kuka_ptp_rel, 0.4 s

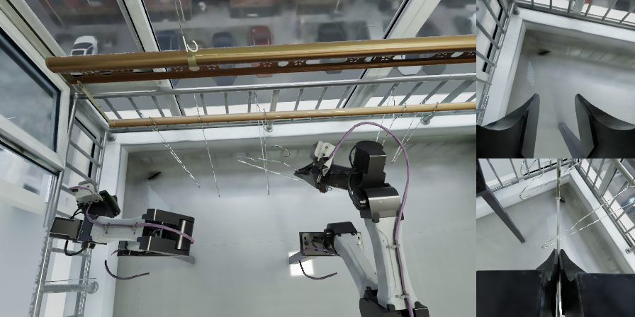R joints 5 41 53 -51 -55 -33, 161 -165 262, 37 86 -35, 92 -39 0, 2. L joints 84 46 19 -35 57 54, 140 449 67, 86 18 -49, 23 -97 6, 41. Camera -119 -6 1031, 39 1 -92, 0 -100 -1

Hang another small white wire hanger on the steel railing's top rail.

R: PTP_REL {A1 12.88, A2 4.77, A3 -2.01, A4 11.43, A5 3.83, A6 5.20}
R: GRIP(0.0)
L: PTP_REL {A1 -6.62, A2 -5.89, A3 3.25, A4 -8.17, A5 2.62, A6 0.12}
L: GRIP(42.3)
